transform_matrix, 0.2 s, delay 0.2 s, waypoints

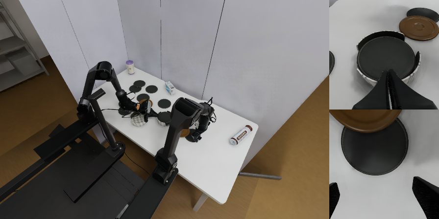R 311 -339 54, 0 -1 -100, 100 3 0, 99. L 279 -31 48, 49 -71 -50, -82 -57 0, 0. Camera -265 -489 890, 54 39 -74, 59 -81 0
right matrix: -0.026 1.000 -0.003 0.311 1.000 0.026 -0.010 -0.339 -0.010 -0.003 -1.000 0.054; gripper: 0.099
left matrix: 0.288 -0.821 0.494 0.279 -0.407 -0.572 -0.713 -0.031 0.867 0.004 -0.498 0.048; gripper: 0.000

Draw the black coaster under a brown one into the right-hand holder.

right matrix: -0.022 1.000 -0.009 0.311 0.999 0.022 -0.024 -0.338 -0.024 -0.009 -1.000 0.024; gripper: 0.100
left matrix: 0.298 -0.819 0.491 0.279 -0.413 -0.574 -0.707 -0.031 0.861 0.007 -0.509 0.048
